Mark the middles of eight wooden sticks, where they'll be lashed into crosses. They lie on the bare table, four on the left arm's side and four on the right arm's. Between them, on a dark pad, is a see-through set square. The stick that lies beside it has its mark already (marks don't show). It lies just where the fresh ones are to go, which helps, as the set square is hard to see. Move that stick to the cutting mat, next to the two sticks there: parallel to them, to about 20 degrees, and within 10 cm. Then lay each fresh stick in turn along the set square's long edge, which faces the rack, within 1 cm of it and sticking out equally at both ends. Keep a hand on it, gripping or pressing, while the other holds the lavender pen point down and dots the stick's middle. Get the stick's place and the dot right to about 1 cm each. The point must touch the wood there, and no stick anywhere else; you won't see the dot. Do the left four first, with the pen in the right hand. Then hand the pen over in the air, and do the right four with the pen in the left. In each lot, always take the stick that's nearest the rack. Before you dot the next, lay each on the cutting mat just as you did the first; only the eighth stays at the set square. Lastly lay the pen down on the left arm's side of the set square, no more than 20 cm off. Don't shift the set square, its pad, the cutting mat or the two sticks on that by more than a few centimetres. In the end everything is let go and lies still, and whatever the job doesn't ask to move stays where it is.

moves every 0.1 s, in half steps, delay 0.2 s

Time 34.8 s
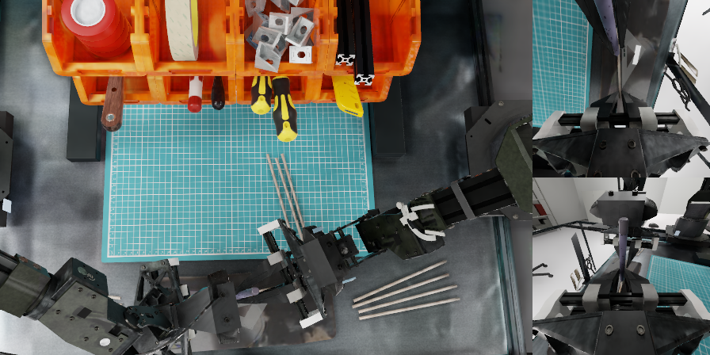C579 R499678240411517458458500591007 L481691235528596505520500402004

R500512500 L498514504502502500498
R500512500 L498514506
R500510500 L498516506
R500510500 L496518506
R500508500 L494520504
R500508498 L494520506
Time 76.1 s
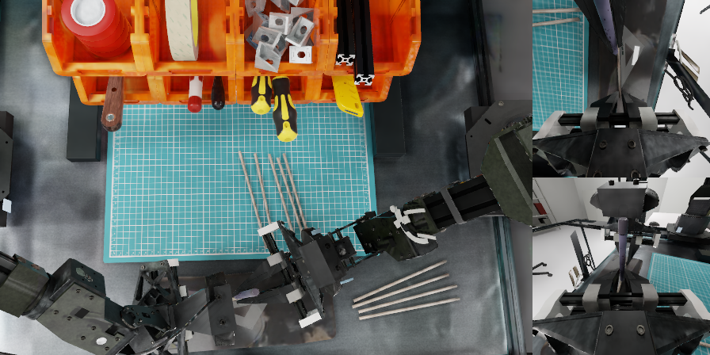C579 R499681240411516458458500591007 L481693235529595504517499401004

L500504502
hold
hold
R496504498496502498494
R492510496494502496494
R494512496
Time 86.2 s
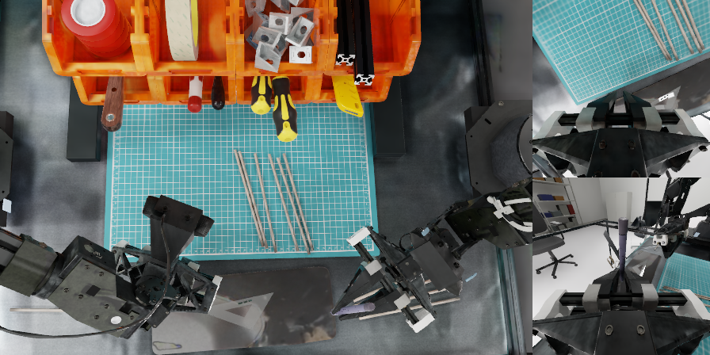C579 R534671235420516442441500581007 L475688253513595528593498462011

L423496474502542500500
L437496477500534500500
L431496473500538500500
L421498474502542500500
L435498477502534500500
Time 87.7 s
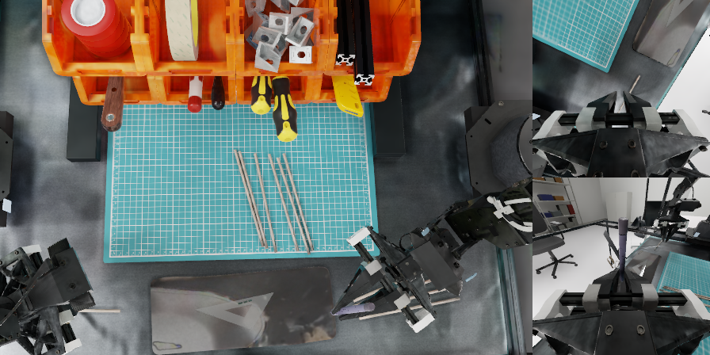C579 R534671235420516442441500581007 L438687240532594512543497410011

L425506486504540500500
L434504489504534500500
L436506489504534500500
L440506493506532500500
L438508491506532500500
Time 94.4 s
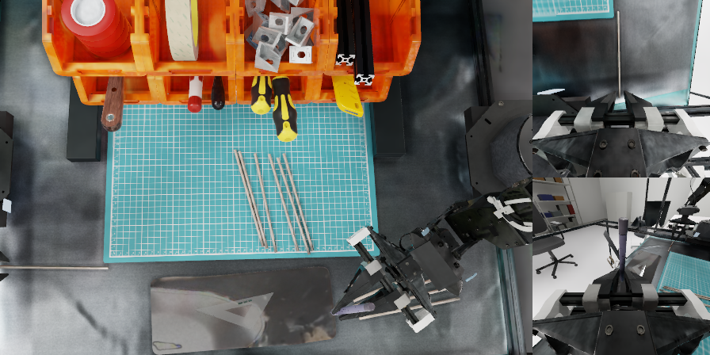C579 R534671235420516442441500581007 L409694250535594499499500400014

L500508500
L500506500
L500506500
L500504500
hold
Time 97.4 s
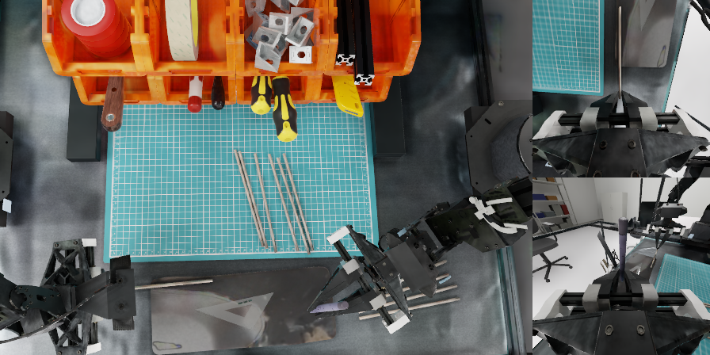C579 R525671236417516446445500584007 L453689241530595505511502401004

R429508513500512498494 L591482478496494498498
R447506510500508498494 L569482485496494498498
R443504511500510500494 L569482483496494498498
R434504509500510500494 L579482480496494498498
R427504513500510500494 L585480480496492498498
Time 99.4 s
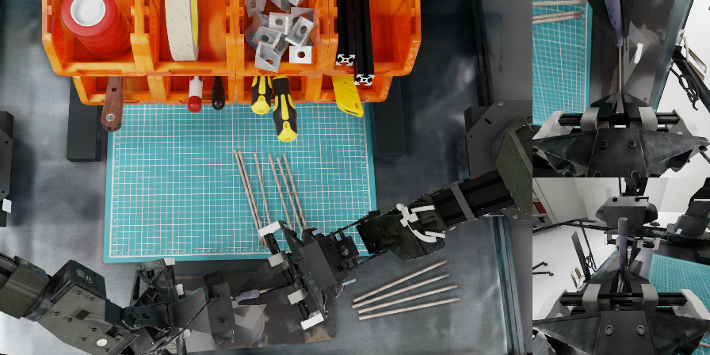C579 R499679239411518458457500590007 L479694235527596507519502402004

R492496502 L502492496
R492494502 L500494496
R494498504
R496498504
R496498502
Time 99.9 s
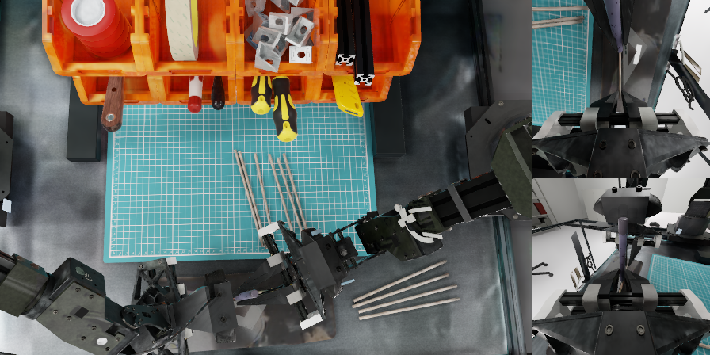C579 R499679239411517458458500591007 L480692235528596506519500402004

hold
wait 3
R500502500 L504502500500496500498
R500504500 L508504500500492500498
R502508500 L506508500500494500498
R502510500 L502516504
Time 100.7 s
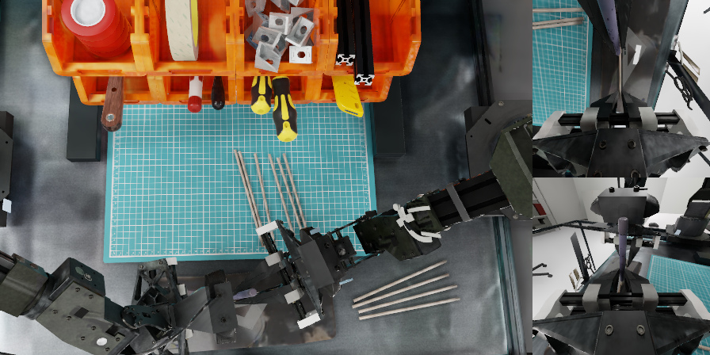C579 R498679240411517459458500591007 L481691235528596505520500402004

R500510500 L500522506
R500510500 L498524504
R500510500 L496526506
R500508500 L498524506
R500504500 L496522506
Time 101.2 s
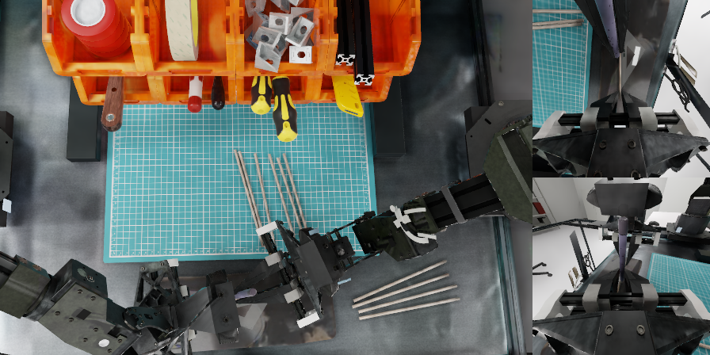C579 R498681240411517459458500591007 L482692235529596505521499402004

L496520506
L496516506
L494516506
L494516506
L496514506
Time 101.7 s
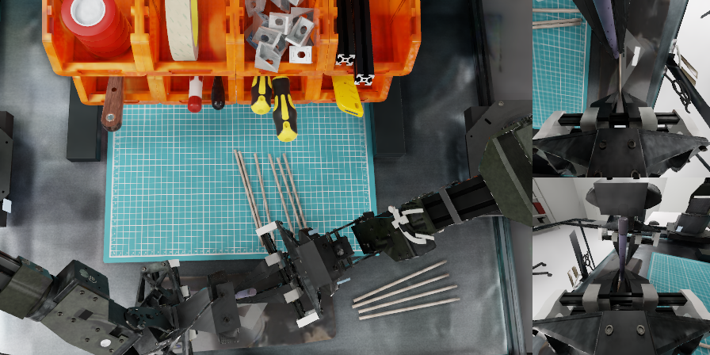C579 R498682240411517459458500591007 L482693234529596505521499402004

L496510504
L498506504
L498502502
L498502502
hold
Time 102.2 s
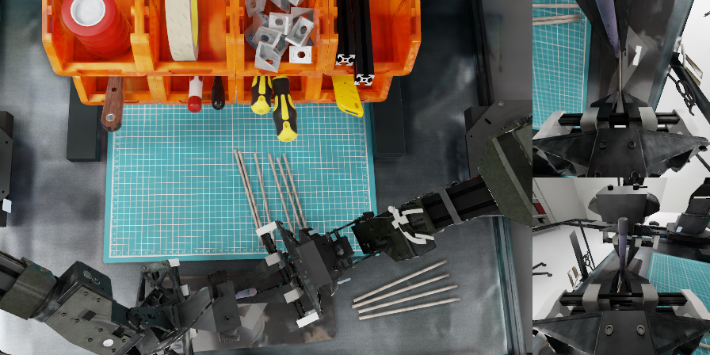C579 R498682240411517459458500591007 L481695235528596506522500402004

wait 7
R500502500490502496494
R498504500482504493494
R498506500486504493494
R500508500494502496494
R500506498
R502504498
R502504498
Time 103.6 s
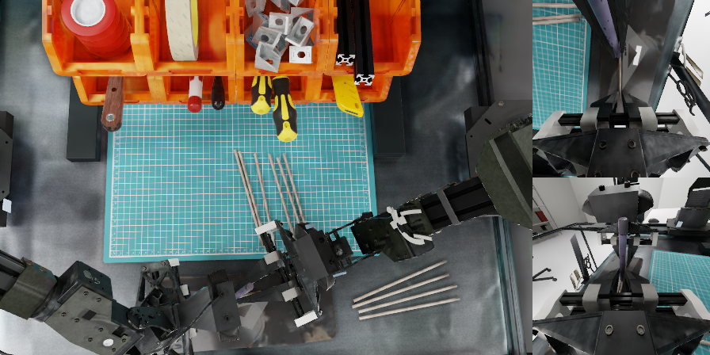C579 R498682240410516459460507591007 L481695235528596506522500402004

R502504498
R502504498
hold
hold
hold
hold
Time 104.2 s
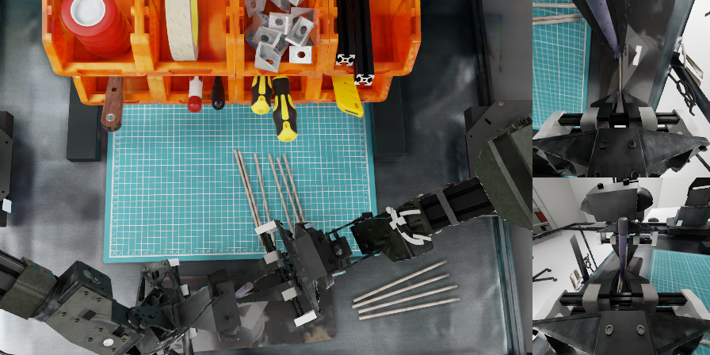C579 R498683240410517459460508591007 L481695235528596506522500402004

R500504498496500498494
R500508498492500498494
R500510498494500498494
R500508500
R500508500
R500506502
R502504502
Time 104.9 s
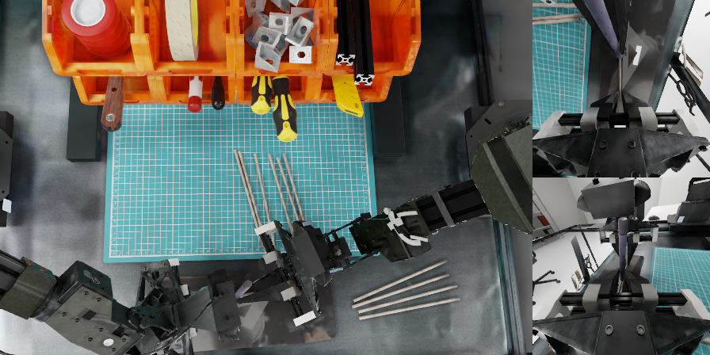C579 R497684240410516459460512591007 L481695235528596506522500402004

R500504502
R500504502
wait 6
R500476502
R500452502
R518432501502504498494 L498498502
R534422498504506496494 L500492502
R563446489508506492494 L500478500500498500498
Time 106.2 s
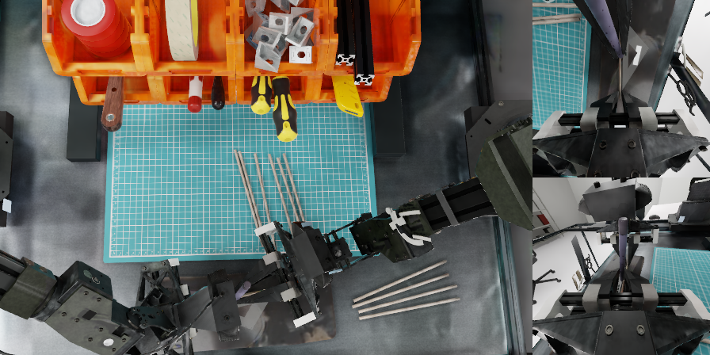C579 R498682240410518459461512591007 L481695235528596506522500402004

R583468480510506490494 L502464500
R593486480513508489494 L504452498500496498498
R563488485508504492494 L510456494496498494498
R563490487506506492494 L516464495496492494498
R570490493510508490494 L522472499496484494498
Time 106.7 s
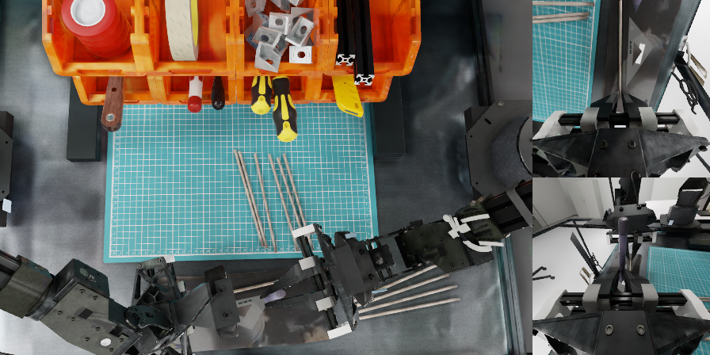C579 R509674239409525467468507594007 L480693237525596509524503403004

R587490486513508489494 L524474501496478494498
R581492482509506488494 L532476508496468494498
R567494487506506490494 L533482514496460496498
R538496496502504494494 L535488518498456496498
R522498499 L535490520500456496498
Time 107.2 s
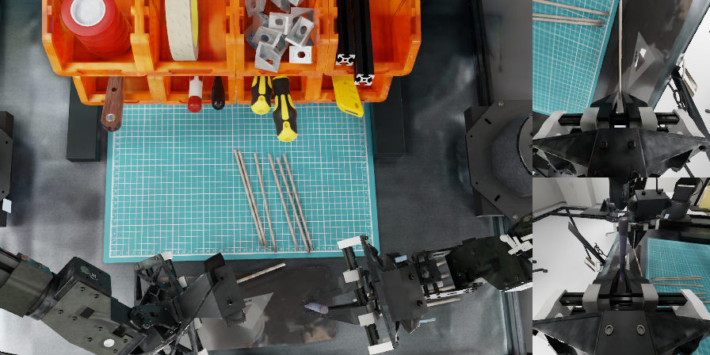C579 R524672237409534476475500597007 L483689239525596512540501408004

R510498500 L535490520500456496498
R508498498 L535488520500456498498
R506500496 L535488518498454498498
R506498496 L535490520498454496498
R506498496 L535490520498454496498
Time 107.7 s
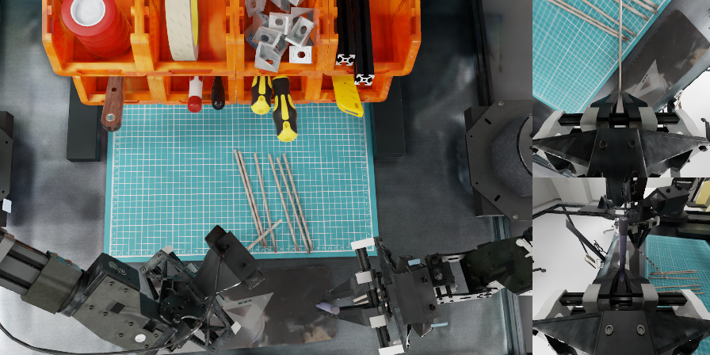C579 R527672237409536478477501597007 L487688244520596520567501426004

R506500496 L535490518498454498498
R504500496 L533490518498454498498
L533490520500454498498
L533488520500454496498
L533488520498454496498
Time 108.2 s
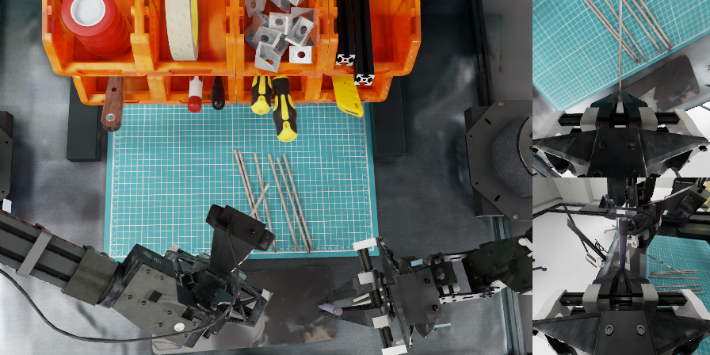C579 R528672237410537477476500597007 L493688250512596526589501455004

L533488520498454498498
L533488520498454498498
L533488520498454498498
L533488520498454496498
L531490517500456496498
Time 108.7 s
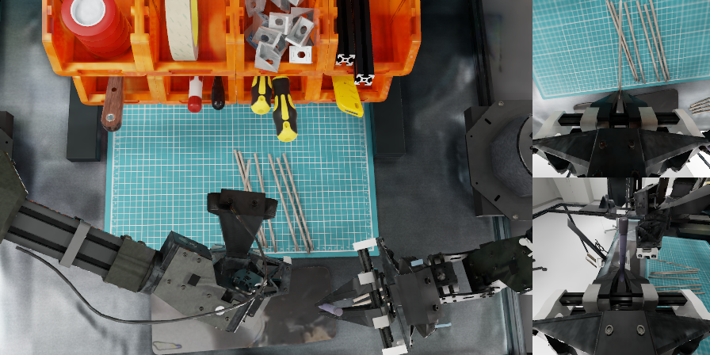C579 R528672237410536477476500597007 L499688255502596529600501490004

L531490517500458496498
L524506509498472498498
L518522505498484498498
L512524497498492498498
L510520494
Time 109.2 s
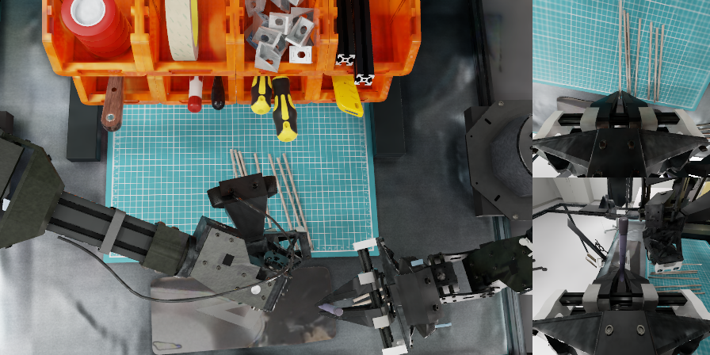C579 R528672237410536477476500597007 L503689261492595529597501523004

L510506492498498496514
L510498492498500494508
L508476494
L506460494
L508444492494506496500
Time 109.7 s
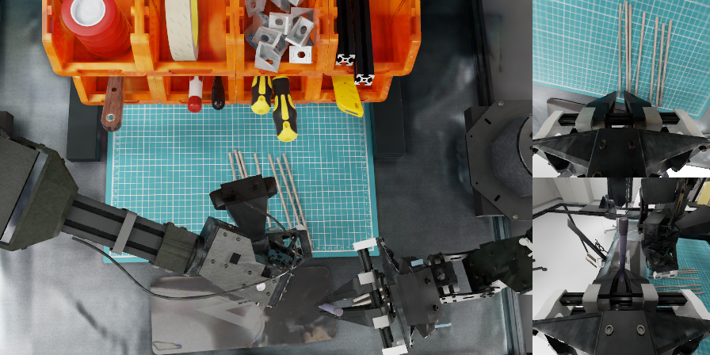C579 R528672237410536477476500597007 L504694261491596528597501526012

L515430489488512491500
L521432483481524485521
L523442481475532483521
L521454481475536481512
L519460481477538479500
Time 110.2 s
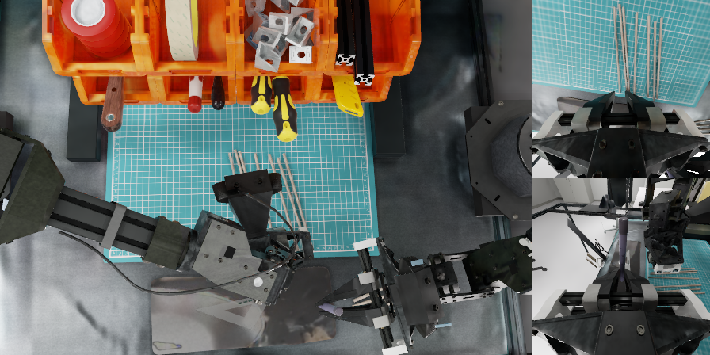C579 R528672237410536477476500597007 L505688260495597523599501516025

L519460479479540477500
L519460477479540477500
L519460477481540475500
L519460479483538475500
L519460481485538473500
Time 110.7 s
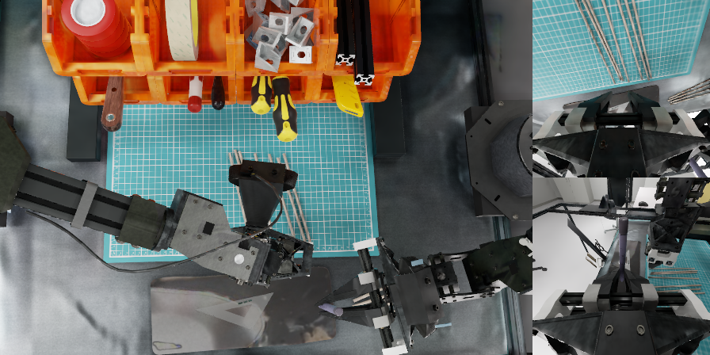C579 R528672237410536477476500597007 L507685257509599508599492488032

L519458479487540471500
L519458481491540470500
L521458479493540470500
L519460481496538468500
L521460481496538468500
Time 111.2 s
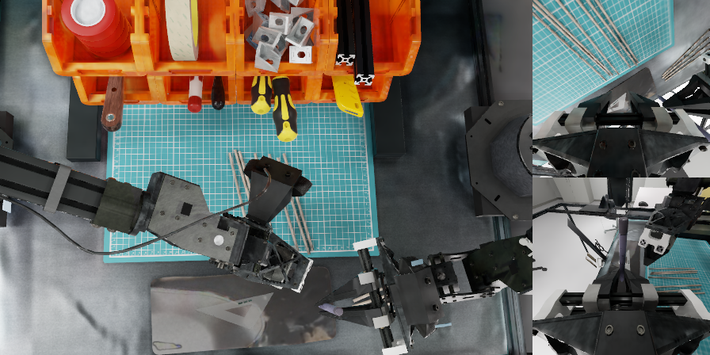C579 R528672237410536477476500597007 L510682253525597494588475460032

L521458481498538466500
L521458481500536464500
L519458481502534464500
L521456479504534462500
L521458479506532462500
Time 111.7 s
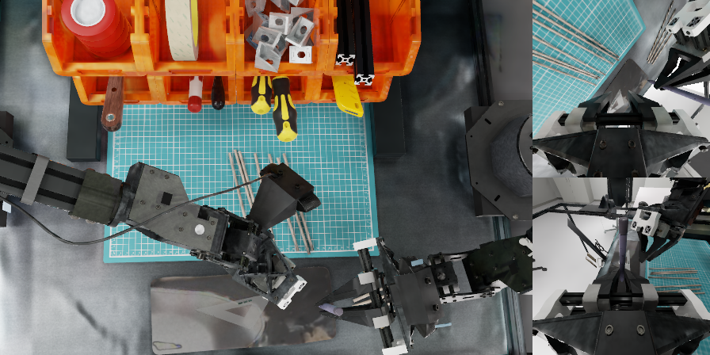C579 R528672237410537477476500597007 L513678250542589482562458434032

L519456477508532460500
L517458475510532460500
L519456475512530461500
L517456471514528461500
L515456471516528459500
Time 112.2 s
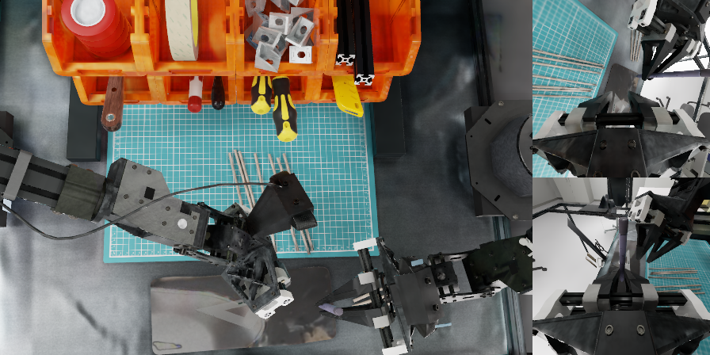C579 R528672237410537477476500597007 L516675248557579477532452418032

L515456471518526457500
L517456473520524457500
L515454471522524457500
L515454471520528457500
L511460476511518471500
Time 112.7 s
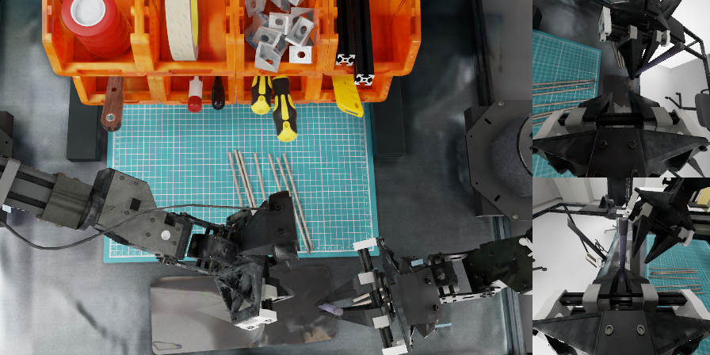C579 R528672237410537477476500597007 L519672245570567476507460409032

L507466482505510482500
L503472484500506490500
L503472486498504492500
L503472486498502492500
L503472486498502492500
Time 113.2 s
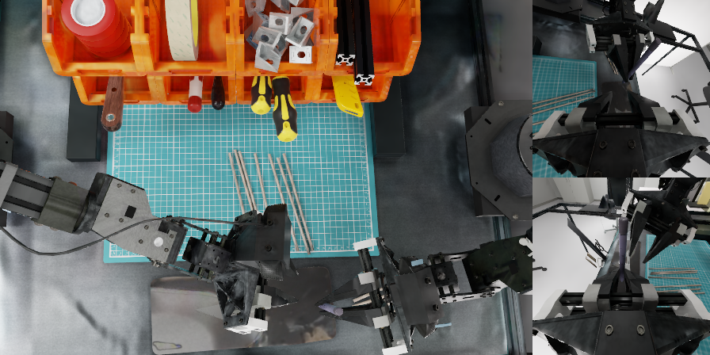C579 R528672237410537477476500597007 L520670243577559474492469405032

L503478488
L502486492
L502492496
L502494498
L502494498
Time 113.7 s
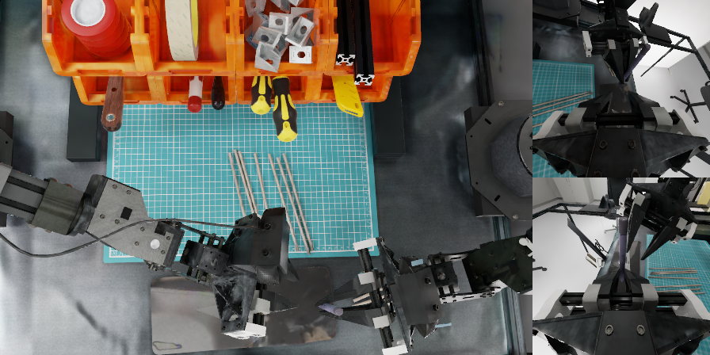C579 R528672237410537477476500597007 L520667242578556473490468406032

L502496500
hold
hold
hold
hold
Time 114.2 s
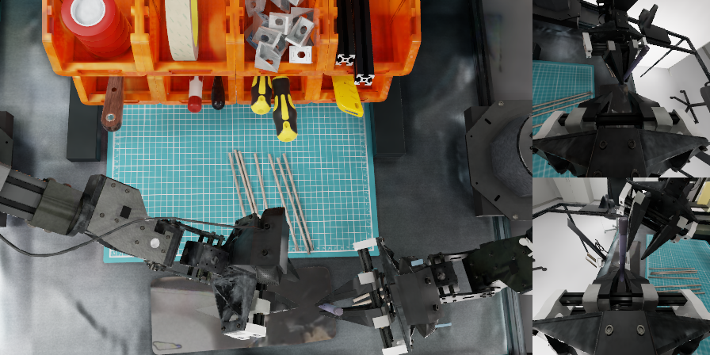C579 R528672237410537477476500597007 L520666242578556473490468406032

hold
hold
hold
hold
L504496490504504492500
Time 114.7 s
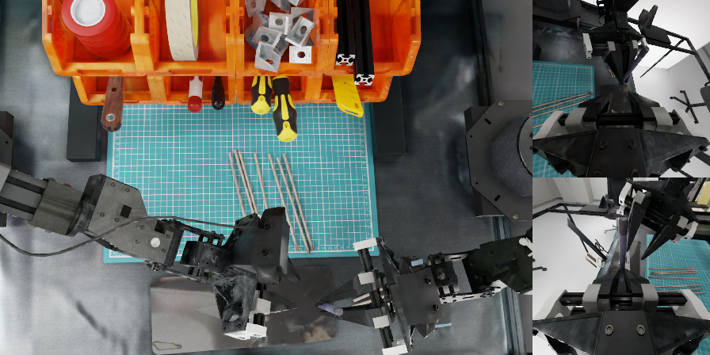C579 R528672237410537477476500597007 L520666242579556473490468406032

L507490482509508484500
L509488476513508477500
L509490474513506475500
L509498482517502475500
L506510492521500479500
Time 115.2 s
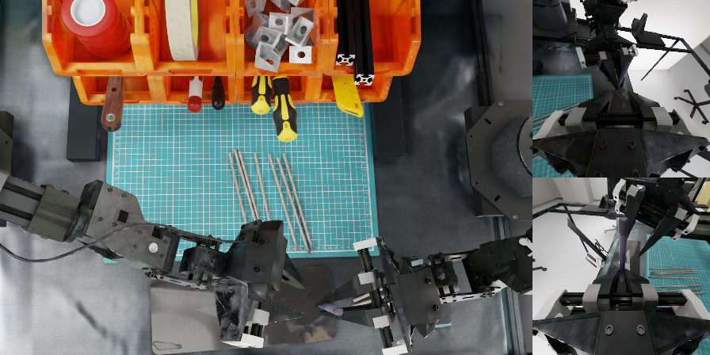C579 R528672237410537477476500597007 L522662239583548472481477405032

L506520502523494483500
L506524510523492487500
L514528509516492495500
L520530505510494500500
L522524503506496502500
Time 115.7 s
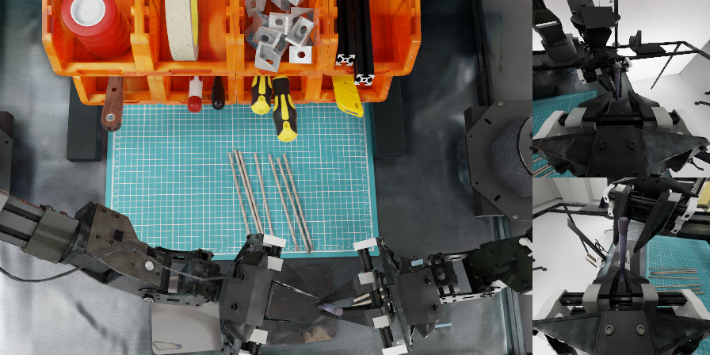C579 R528672237410537477476500597007 L525658237591535479479497402032

L520520501
L518518501
L518522501
L516522501
L516522503
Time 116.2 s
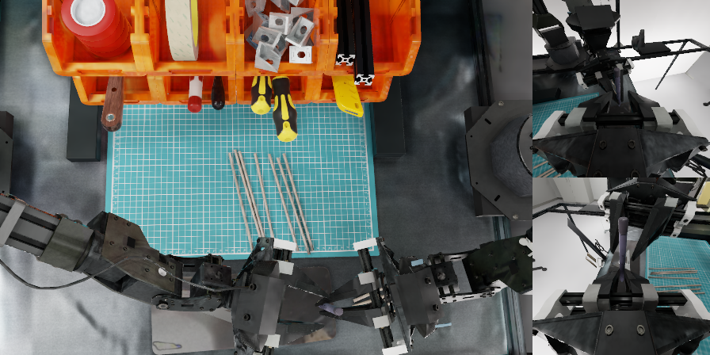C579 R528672237410537477476500597007 L529659236592535482481500402032

L516522505
L512520507
L508522510
L504520510
L503520512
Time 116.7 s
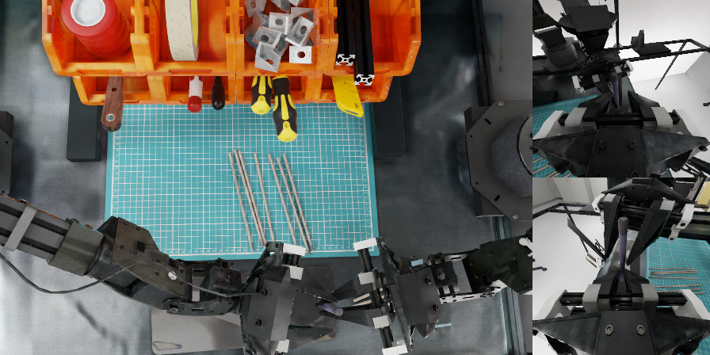C579 R528672237410537477476500597007 L531659235592535481480500402032

L503520512
L503520512
L504516510
L502508506
hold
hold
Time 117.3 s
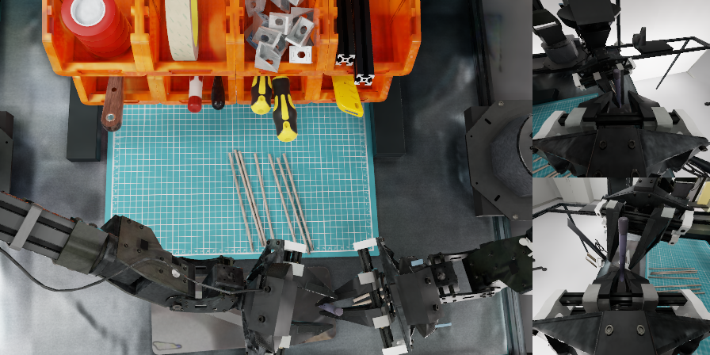C579 R528672237410537477476500597007 L532662236591536482481500402032

hold
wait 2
L500500502500500500469
L500500504500500500469
L500500504500500500482
L500500500500500500494
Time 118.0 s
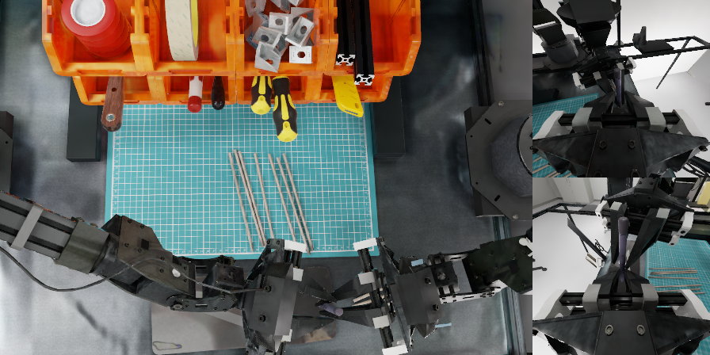C579 R528672237410537477476500597007 L532662236591537482481501402019

L500500502500500500494
L500500502500500500494
hold
hold
R500500500500500500518
R500500500500500500518
